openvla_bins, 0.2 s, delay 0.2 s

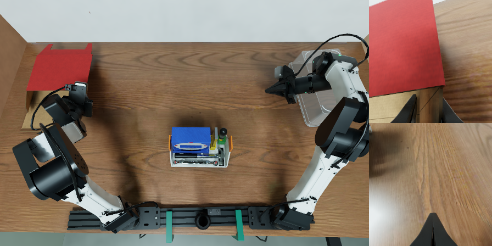R 311 -118 793, -79 8 61, 19 -91 37, 0. L -401 -108 846, -11 -63 77, 96 14 25, 20. Camera 820, -2 -37 -93

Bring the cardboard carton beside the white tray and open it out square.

128 128 128 128 128 128 0 128 125 131 124 127 125 56
